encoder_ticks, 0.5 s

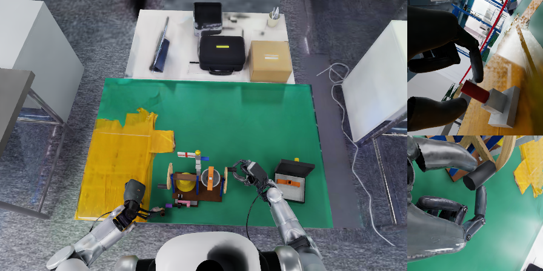R joints -21 -15 26 -65 -10 14 -11, 444 -138 146, 8 97 -21, 99 -10 -9, 20, tips 66 134 62, 40 128 140, 26 99 68, 2 107 71, -20 113 68. L joints -19 40 -54 -97 -73 -29 25, 375 321 50, 33 51 -80, -79 61 6, 26, tips 50 -125 88, 6 -129 146, -8 -97 68, -29 -99 69, -49 -98 67. Camera 79 14 1326, 41 -2 -91, -3 -100 1
1812,1879,2347,1314,1930,2203,1919,20,66,134,62,40,128,140,26,99,68,2,107,71,-20,113,68,1835,2505,1437,948,1214,1715,2332,26,50,-125,88,6,-129,146,-8,-97,68,-29,-99,69,-49,-98,67

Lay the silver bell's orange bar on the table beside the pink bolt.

1812,1879,2347,1314,1930,2203,1919,0,67,134,62,40,128,140,26,99,68,2,107,71,-20,113,68,1838,2512,1439,890,1220,1670,2343,32,50,-125,88,6,-129,146,-8,-97,68,-29,-99,69,-49,-98,67
